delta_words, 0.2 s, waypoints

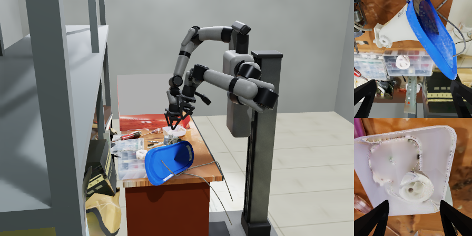R -31 773 1982, -13 99 -6, 33 -1 -94, 60. L 19 568 1615, -30 95 -3, 14 1 -99, 89. Camera 836, 0 34 94, 100 0 0

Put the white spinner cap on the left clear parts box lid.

R down 8 away 6 tipaway 0 open 1
